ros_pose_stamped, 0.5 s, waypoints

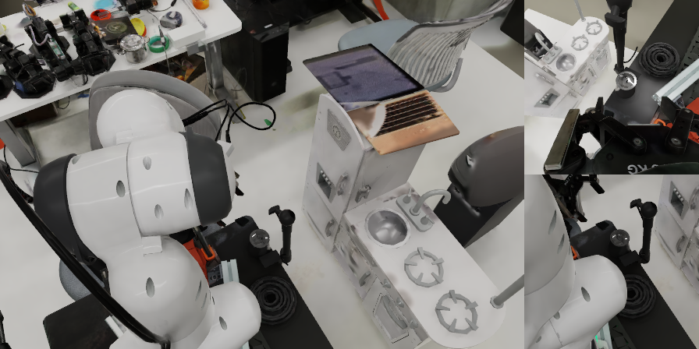R 209 296 292, 42 -48 -78, -81 -58 -8, 89. Camera 27 -209 1260, 26 49 -83, 89 -46 0
pose: {position: {x: 0.2092, y: 0.2963, z: 0.2925}, orientation: {x: 0.831, y: -0.444, z: 0.313, w: 0.119}}
gripper: {position: 0.0886}

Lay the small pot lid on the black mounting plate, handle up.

pose: {position: {x: 0.2378, y: 0.2592, z: 0.2597}, orientation: {x: 0.843, y: -0.398, z: 0.326, w: 0.154}}
